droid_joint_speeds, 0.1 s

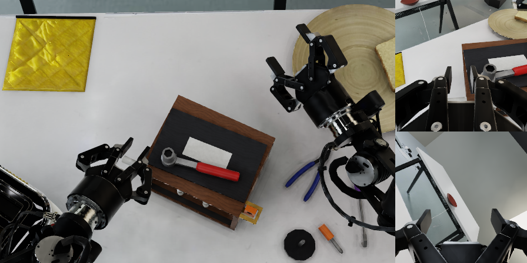R joints 51 -26 10 56 18 21 26, 589 -161 246, 88 48 1, 26 -50 83, 87. L joints -24 34 -33 -113 -62 18 -34, 415 100 199, 76 -42 -49, -51 -86 -6, 30. Camera 101 5 1175, 33 -1 -94, -3 -100 0

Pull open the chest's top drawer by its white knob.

[0.00, 0.00, 0.00, 0.00, 0.00, 0.00, 0.00, 0.00, 0.54, -0.06, -0.09, -0.11, 0.46, -0.04, 0.25, 0.66]
